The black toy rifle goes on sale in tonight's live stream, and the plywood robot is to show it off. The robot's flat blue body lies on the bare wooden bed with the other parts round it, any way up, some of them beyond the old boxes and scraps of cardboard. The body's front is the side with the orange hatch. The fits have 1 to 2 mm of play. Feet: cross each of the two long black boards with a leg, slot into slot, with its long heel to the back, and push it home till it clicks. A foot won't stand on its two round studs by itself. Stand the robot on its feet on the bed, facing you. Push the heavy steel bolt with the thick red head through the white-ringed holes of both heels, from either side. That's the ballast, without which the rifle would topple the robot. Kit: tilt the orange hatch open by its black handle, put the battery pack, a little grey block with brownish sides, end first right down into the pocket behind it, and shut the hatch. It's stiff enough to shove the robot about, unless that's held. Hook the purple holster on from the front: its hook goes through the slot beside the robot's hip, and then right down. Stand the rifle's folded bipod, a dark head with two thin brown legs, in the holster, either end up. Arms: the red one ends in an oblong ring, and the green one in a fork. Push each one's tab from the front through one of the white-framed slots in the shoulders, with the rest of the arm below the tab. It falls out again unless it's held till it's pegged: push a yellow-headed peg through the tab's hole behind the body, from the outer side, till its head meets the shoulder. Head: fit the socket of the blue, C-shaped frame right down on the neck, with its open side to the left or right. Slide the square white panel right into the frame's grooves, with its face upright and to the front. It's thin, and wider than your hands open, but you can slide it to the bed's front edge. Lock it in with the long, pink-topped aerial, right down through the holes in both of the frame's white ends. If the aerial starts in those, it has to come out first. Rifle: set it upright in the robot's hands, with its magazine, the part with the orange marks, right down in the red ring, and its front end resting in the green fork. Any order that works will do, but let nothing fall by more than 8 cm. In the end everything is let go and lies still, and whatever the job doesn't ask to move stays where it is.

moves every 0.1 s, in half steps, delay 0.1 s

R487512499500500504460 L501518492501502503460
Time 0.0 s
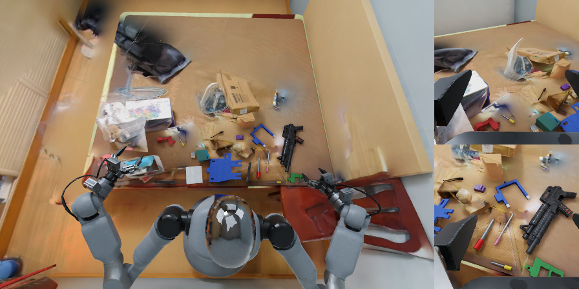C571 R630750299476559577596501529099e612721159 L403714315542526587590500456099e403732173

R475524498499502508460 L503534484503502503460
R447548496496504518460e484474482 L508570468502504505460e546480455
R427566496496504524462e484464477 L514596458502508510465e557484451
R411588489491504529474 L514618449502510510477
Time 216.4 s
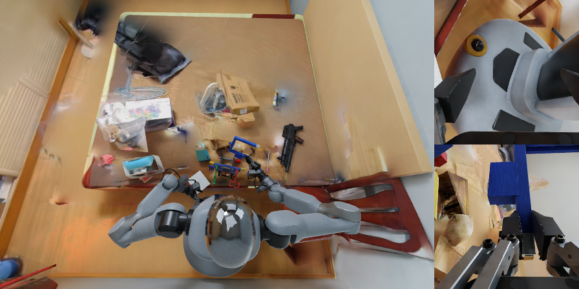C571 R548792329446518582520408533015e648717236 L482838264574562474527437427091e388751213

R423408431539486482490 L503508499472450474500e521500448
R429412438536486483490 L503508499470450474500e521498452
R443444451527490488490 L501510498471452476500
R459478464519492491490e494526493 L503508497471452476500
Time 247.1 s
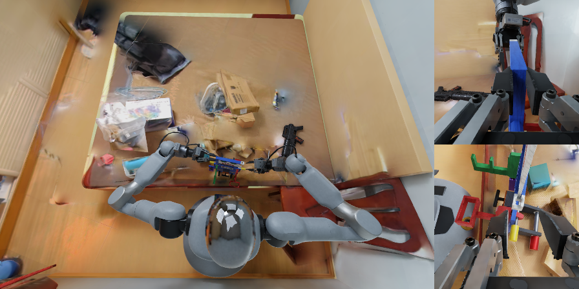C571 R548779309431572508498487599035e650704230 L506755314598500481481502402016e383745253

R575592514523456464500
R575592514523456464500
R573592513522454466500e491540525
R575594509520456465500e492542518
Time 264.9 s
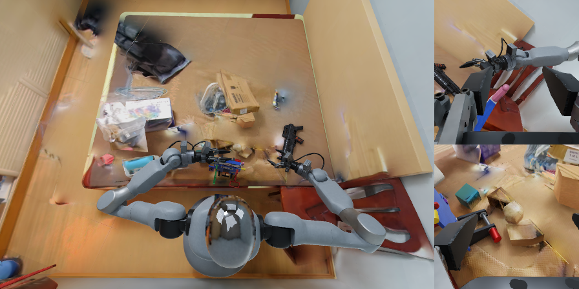C571 R591791333431543558569514571098e650699222 L523726312600506507509440420057e378735252

R582586541486546496500 L588482519500494520500e564538621
R582586541486544496500 L584492533506498516500e567516624
R582586541486544496500 L579504544512502516500
R583584544487546494500e491576491 L574516555515504515500
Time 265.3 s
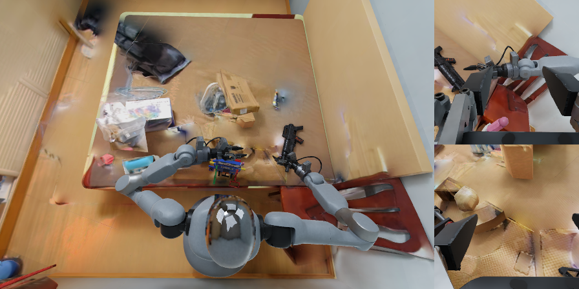C571 R610809342455553572589517543098e649707223 L540723317598519511520443421057e391743275

R582584543487546494500e484586491 L572518559518506513500e564482592
R584578546488546497500 L568520559518506513500e555466584
R585578549488546497500 L564520557518506514500
R585576551489546495500 L548516543513506510500
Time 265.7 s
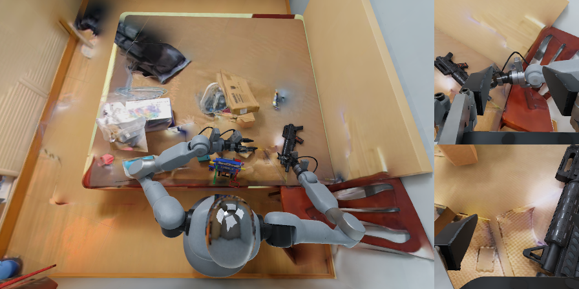C571 R628828350483562576598515509098e646723223 L555727328596527510522456413057e404741292

R581576549489546495500 L534510533508504506500
R570562544491538496500 L516506518e498454525
R560550538493532497500e458576530 L507502503e481446518
R545534527496524498500e466556522
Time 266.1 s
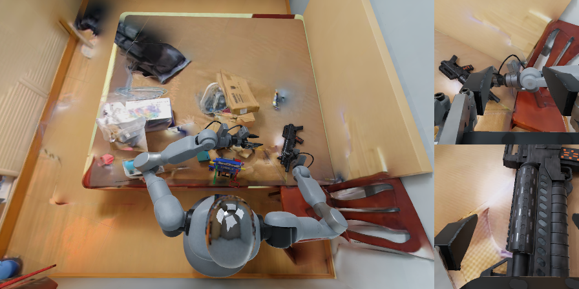C571 R644843358508569572597510479098e640739228 L561729334595530509521462410057e410737300

R528524521497516501500
R517510512500508500500 Le489474504
R505498509 Le489474504
R497498503
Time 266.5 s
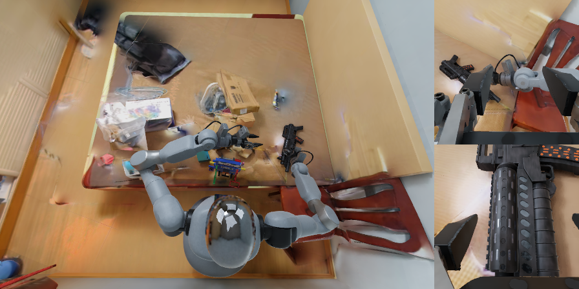C571 R649848361516570569595508470098e635746231 L561729334595530509521462410057e408732301

R495500502
R495500502
R495498502
R495498502
R494498504
R496498505
R496498505
R494498504
R494496504
R494496504
R494498504
R496498505
R496498505
R494498504
R494496504
R494496504
R493498506
R494498504
R494498504
R496496505
R496496505
R496496505
R496510514
R497522521
R501534527499502502500
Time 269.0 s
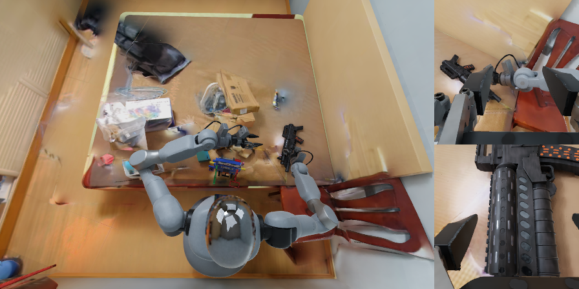C571 R649849362516570570595508470098e634748233 L561729334595531509521462410057e407730301

R506540531
R508534532
R507532527
R509524524
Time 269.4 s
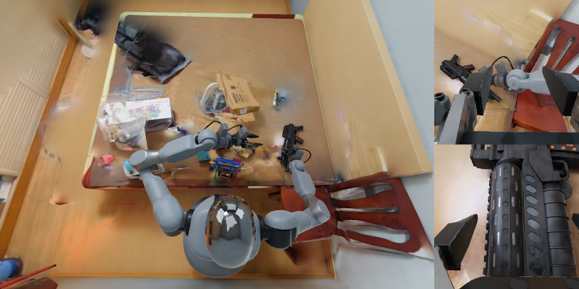C571 R650857367516570569595509470098e629753240 L561729334595531509521462410057e407730301

R505520522
R505510513
R501504507
hold
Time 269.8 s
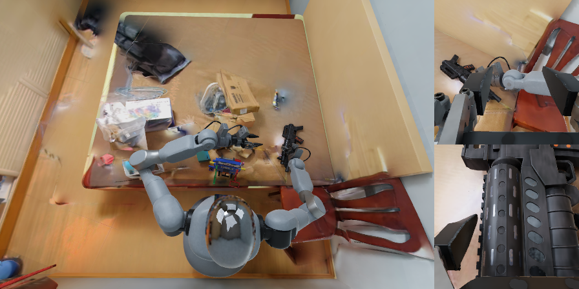C571 R651860370516571569595508469098e626755244 L561729334595531509521462410057e407730301

R495498502
R495498502
R495498502
hold
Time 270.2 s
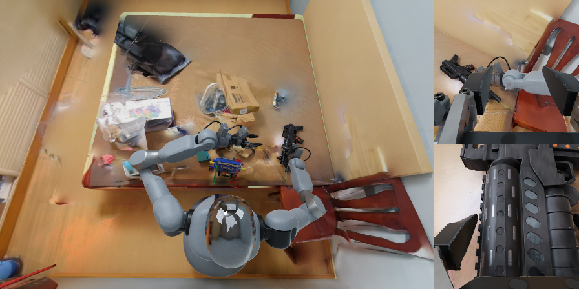C571 R651860371516570569595509469098e626755244 L561729334595531509521462410057e407730301

hold
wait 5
R499500502500500500460
R499500502498500499460
R499500502500500500460
